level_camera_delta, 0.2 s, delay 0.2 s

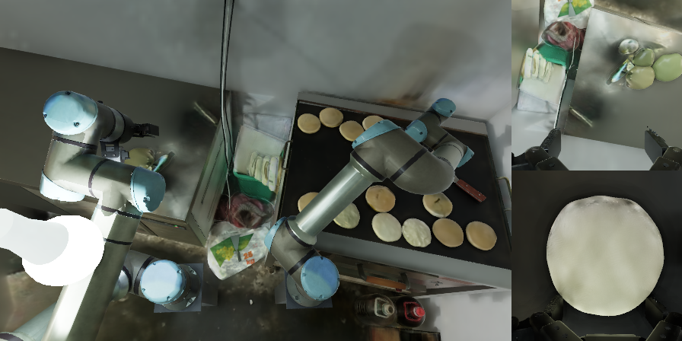R 710 1091 672, 0 100 0, 59 0 -81, 88. L -325 659 452, -2 88 47, -100 0 -5, 88. Camera 1094, 2 89 46, 100 -2 0

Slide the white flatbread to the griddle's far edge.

R522501517500502500501
